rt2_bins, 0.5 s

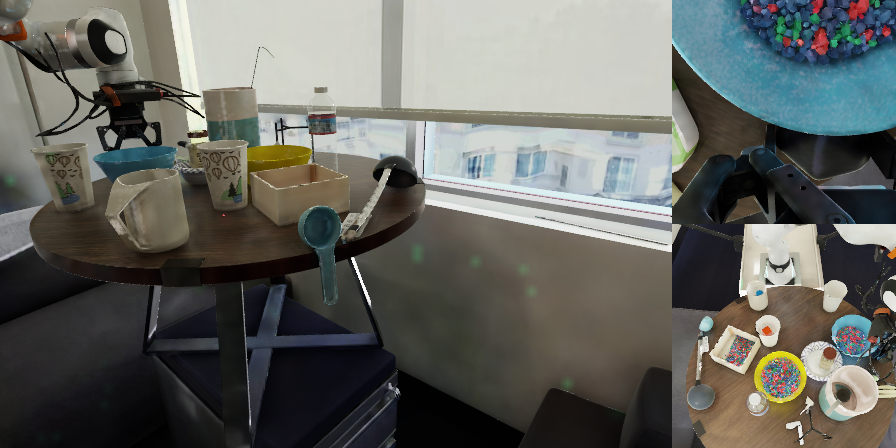R 584 381 23, -4 -8 -100, -89 45 0, 68. Camera 55 -603 234, 76 54 -36, 57 -82 -3

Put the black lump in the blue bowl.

0 135 140 160 128 128 128 174
